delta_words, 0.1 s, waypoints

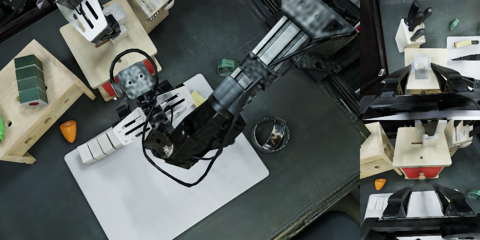R -93 626 194, -39 65 65, 86 0 51, 54. L -151 560 324, 35 91 23, 55 0 -83, 54. Camera 705, -2 98 22, 100 2 0

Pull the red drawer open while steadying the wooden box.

R left 15 down 25 away 24 tipaway 1 open 1 L left 37 up 36 near 14 ccw 7 close 1
